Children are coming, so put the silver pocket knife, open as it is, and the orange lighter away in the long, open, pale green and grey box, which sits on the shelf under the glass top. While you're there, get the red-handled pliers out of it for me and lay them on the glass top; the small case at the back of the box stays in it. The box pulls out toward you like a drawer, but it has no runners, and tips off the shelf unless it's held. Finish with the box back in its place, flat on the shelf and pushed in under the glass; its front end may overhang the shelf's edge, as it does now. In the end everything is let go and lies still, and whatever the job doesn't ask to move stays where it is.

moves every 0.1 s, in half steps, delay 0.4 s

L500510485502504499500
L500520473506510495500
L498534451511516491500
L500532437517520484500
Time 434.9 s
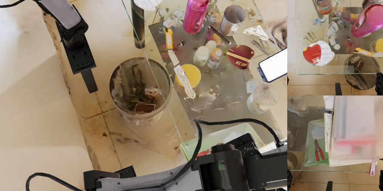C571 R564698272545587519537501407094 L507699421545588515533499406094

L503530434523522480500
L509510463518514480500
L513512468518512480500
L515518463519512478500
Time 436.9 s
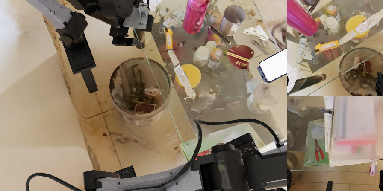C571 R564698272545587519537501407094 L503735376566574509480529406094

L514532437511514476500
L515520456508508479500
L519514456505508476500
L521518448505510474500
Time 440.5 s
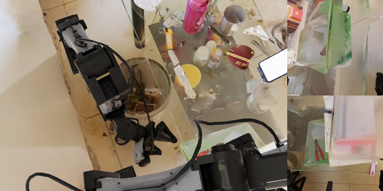C571 R564698272545587519537501407094 L524794301587539469452584474094

L506518495
L504520499
L504518499
L504516499
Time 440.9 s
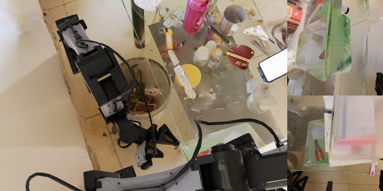C571 R564698272545587519537501407094 L525794299586540469452584474094

L505514497
L502512499
L501508498
hold
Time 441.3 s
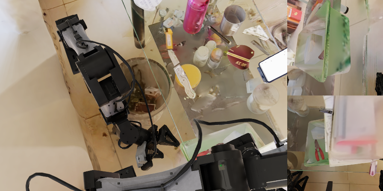C571 R564698272545587519537501407094 L525795299586540469452584475094

hold
hold
hold
hold
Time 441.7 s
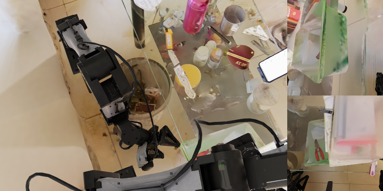C571 R564698272545587519537501407094 L526796299586542469451584476094

L512506493501500498500
L525510484501500496500
L546518472504498493500
L556524466507498492500
L561530468510494495500
L562536479511492499500
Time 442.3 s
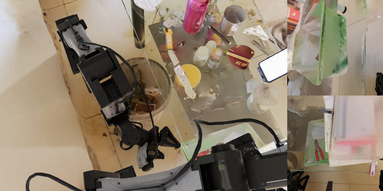C571 R564698272545587519537501407094 L526797298586541469451584476094

L556540493514484510500
L553546505513478518500
L523542513511474532500
L499538518507470540500
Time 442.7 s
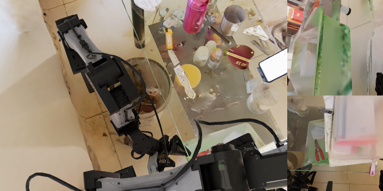C571 R564698272545587519537501407094 L537801291588538471455586476094

L477536522507470546500
L472520519505468547500
L473496507501468546500
L476480497497470545500
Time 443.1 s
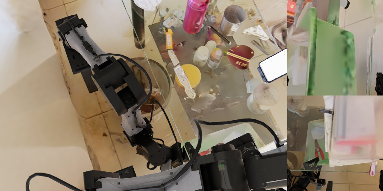C571 R564698272545587519537501407094 L544807290585549480447581476094

L473470492493474546500
L467466492492476548500
L460468495493480552500
L457468498493482554500
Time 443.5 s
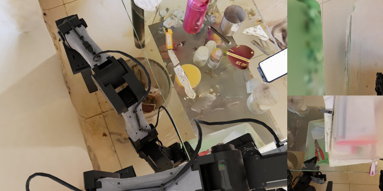C571 R564698272545587519537501407094 L541815293572569494433568472094

L454472501494484557500
L448474501493486558500
L446478499491488560500
L446486501491488560500
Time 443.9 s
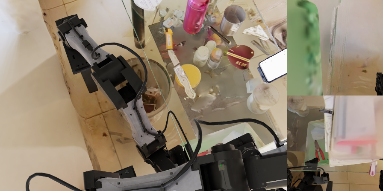C571 R564698272545587519537501407094 L539813291559581498424555464094

L451490504494490550500
L458496509496490541500
L463508514500492527500
L474510517503492518500
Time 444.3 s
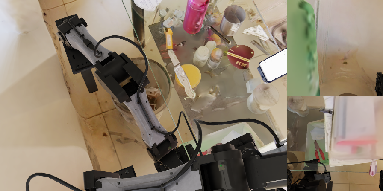C571 R564698272545587519537501407094 L536811289538592496416533456094

L480508519505494512500
L482506520505494510500
L483504522506494508460
L483500522506494508460
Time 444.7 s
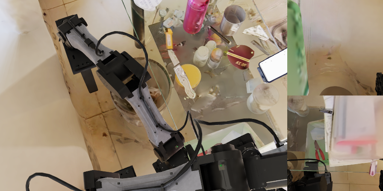C571 R564698272545587519537501407094 L533809287523597492413517453094

L483500524504496507460
L482498526506496508460
L482494526504496507461
L484486520503496505480
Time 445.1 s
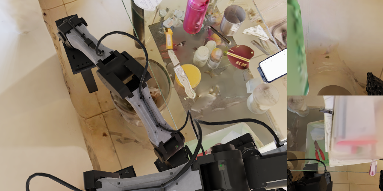C571 R564698272545587519537501407094 L532809288522597492413516453055

L485484516503496505500
L488484513503496505500
L488484513503496505494
L488484513501496504494
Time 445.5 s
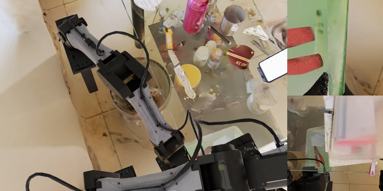C571 R564698272545587519537501407094 L531810290521598493413515453006

L486490513501496504500
L483498514500494508500
L484498512500494508500
L486498511500496508500
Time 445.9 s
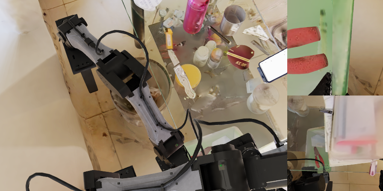C571 R564698272545587519537501407094 L532808290522597494413517454003

L488500507500496506498
L490500507500496506498
L492502506501498504498
L492502506
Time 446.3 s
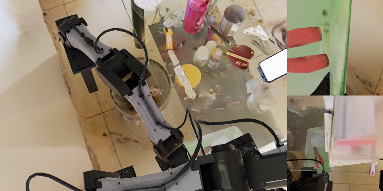C571 R564698272545587519537501407094 L531808290522597494413517453002

L493502504
L494504505
L494504505
L496504505
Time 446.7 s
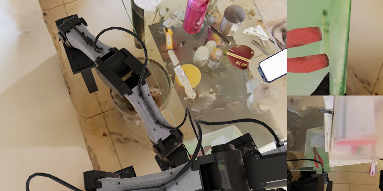C571 R564698272545587519537501407094 L531808291521598494413516452002

L496504505
L497504503
L497504503
L497504503
L497504503
L497504503
L497504503
L497504503
R490508507499500502500 L489500501
R477518514499498504500 L480498496
R457532525498498508493 L465492500502502501498
R442534535498498508493 L451488502502506499498
R439530536496500505500 L445484503503510497498
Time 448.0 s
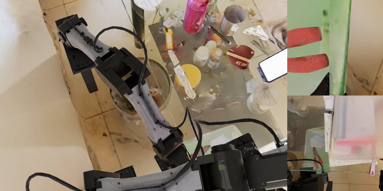C571 R564698272545587519537501407094 L530808291520598494414515452002

R440532533496502505495 L446482505502514494498
R443536531496504505495 L446476505498520491498
R443540531496504507500 L448470508497522489498
R465522519498508501500 L469470491496520486498
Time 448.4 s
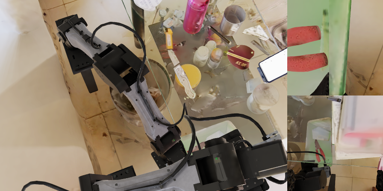C571 R557705278537591520542503409088 L526807294518598495415513449002

R465522519500508500495 L477470487492522485498
R460528522499508502495 L478470489490522485498
R447538532498504506500 L466468503490524485498
R467522521499506502500 L481468486490522483498
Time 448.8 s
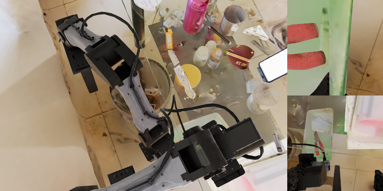C571 R547712284530594518546503411083 L516806302514599499413512451002

R467522521499508502494 L484470483489524482498
R461528526499508502494 L486470485489524480498
R446540534499504504500 L473470498489524482498
R464526523499508502500 L487470486489524482498
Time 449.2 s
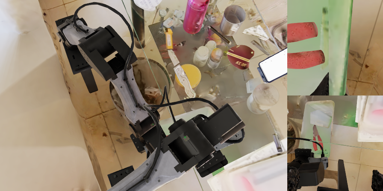C571 R538718289524596517548503412079 L508805309513599499412511454002

R469524522500510500495 L489470482489522480498
R465528527501510502495 L486470483487522480498
R448542535498506506500 L473470494487522480498
R466528523499508504500 L489470482487522480498
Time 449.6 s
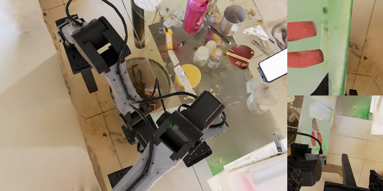C571 R529725295518597514550503414073 L500804317512599499410510457002

R467528526499508504495 L491472474488518478498
R464536531498508506495 L488472471486516477498
R447550539495504509500 L472470481486514477498
R465536527496506505500 L489470472486514477498
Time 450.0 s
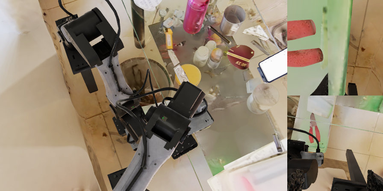C571 R521730299514598513551504414069 L492804323510599499409509460002

R464534529500508506494 L499468462483508474498
R457536533500506508494 L504464449480506469498
R440548541497502512500 L491462454480506467498
R458538531497504510500 L507464448480506467498
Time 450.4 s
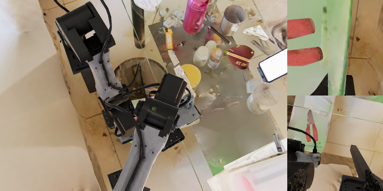C571 R514737304511599511552504415064 L481805330506600502408506462002

R458536531499506510495 L505468447478502469498
R451538533500506513495 L501470446478500469498
R436550540498502514500 L485470452478500469498
R434556541496502515500 L476470447478500469498
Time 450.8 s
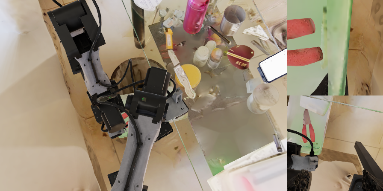C571 R507743309507599509553504415058 L472804333505600502408506461002

R435558544498502514500 L476470445479496467498
R440554543499504512500 L478472439479494467498
R440558541499504512494 L481474438478494469498
R440560541499504510494 L482474441478494469498
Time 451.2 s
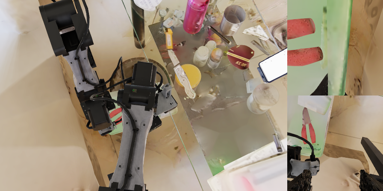C571 R499749314502600507554505416054 L463803335505600503409506458002

R446558534500504508500 L487474444480494469498
R447562532500504506500 L499474448482496470498
R450564535500506506500 L509476448481498472498
R456560531501506504500 L516476444481502472498
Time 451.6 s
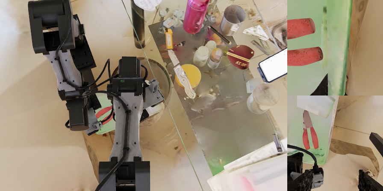C571 R492757320497600506554507416050 L454803334506600502411506454002

R461556526501506504500 L523476442481506472498
R465548521 L528476441481510472498
R468546518 L530476440479512471498
R473540513 L531476438479514471498
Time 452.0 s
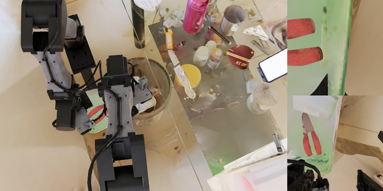C571 R483768326495600505555507417048 L448803334507600503415508448002

R479534508 L531476438479514471498
R484526504 L531476438479514473498
R485524500 L530476440480514475498
R486522498 L530480448483510478498
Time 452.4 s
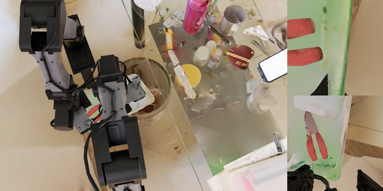C571 R479775330494600507554509416048 L447803335508600504416508446002

R486522498 L527486464487508480498
R486524498 L523494480492504483498
R486524498 L517496492497502489498
R488518499 L512498495498500493498
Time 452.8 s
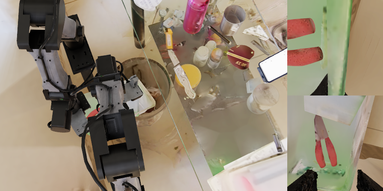C571 R477778332493599508553510416048 L448800329513599498414510449002

R490512497 L507500498
R493508496
R493508494
R494508492
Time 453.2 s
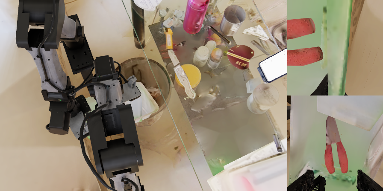C571 R476780332494600507553510416048 L451800327519598495414514451002

R495506494
R497504495
hold
hold
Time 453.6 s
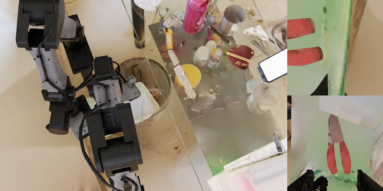C571 R475781332494600507553510416048 L451800327520598495414515451002

hold
R502510509497500497500
R503522518493500496500
R501548519493500496500
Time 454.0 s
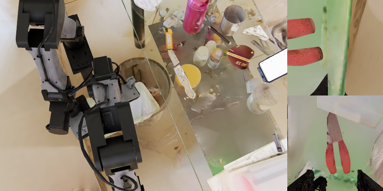C571 R475781332494600506552509415048 L451800327520598495414515451002

R500566515
R502554509
R499558510
R498566506
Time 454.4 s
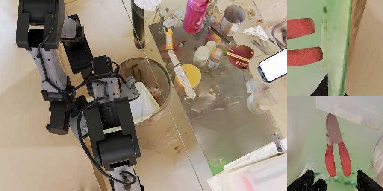C571 R475785333494600503552505415048 L451800327520598495414515451002

R498566499
R499558496
R499528502
R500512506
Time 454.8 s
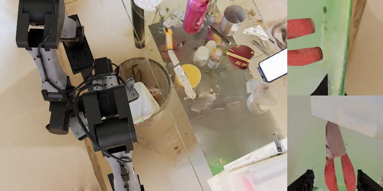C571 R474794334495600502552504415048 L451800327520598495414515451002

R504504501
R506504495
R507504492
R507504492
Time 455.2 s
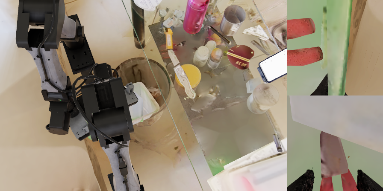C571 R473802334495600503553505415048 L451800327520598495414515451002

R507504492499500498460
R506502495499500498460
R504502499501500498474
R504500499501500498491
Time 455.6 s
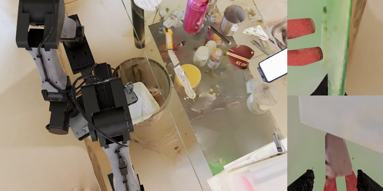C571 R474802334495600503553505415048 L451800327520598495414515451002

R502500499501500498493
R502500499499500498493
R502500499499500498493
R501488496
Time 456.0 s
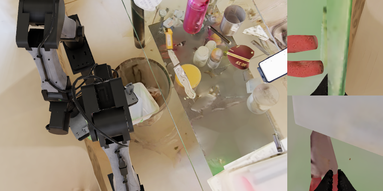C571 R474802334495600503553505415008 L451800327519598494414514451002

R496476493
R500448492
R502420492 L501500502502500499498
R523404500 L501500502506500500498
R538404511 L501500502508500500498
R542424512 L501500502508500500498
R544434513 L500502506510500501498
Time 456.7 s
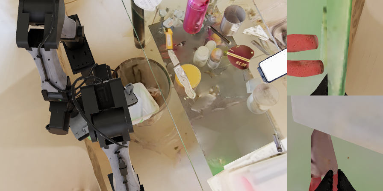C571 R474800332496600502553504415008 L451800327519598494414514451002

R536436513 L500504515512500501498
R530436511 L499506516512500501498
R528440512 L499506516512500501498
R526444510 L500504513510500501498
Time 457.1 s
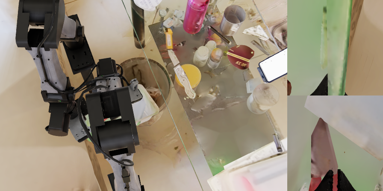C571 R479791334496600502551504414008 L451799325519598493414513451002

R523452507 L498502508
R516450509 L499500502
R511448514506496502494
R511446518508496502494
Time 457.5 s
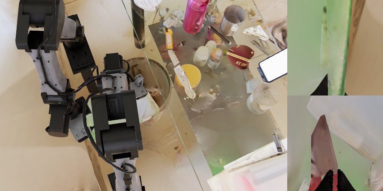C571 R483786334496600501551503414008 L451800327519598498413516453002

R513444518508496502494
R511448518508496502494
R506454514508496502494
R504460514508496502494
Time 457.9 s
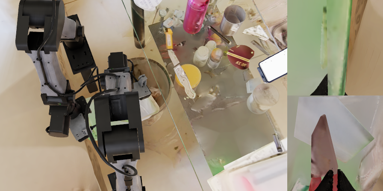C571 R484785333496600499551501414008 L451800327519598500413517453002

R502462513508496502494
R502462513506496502494
R502462513506496502494
R502466515506498502494
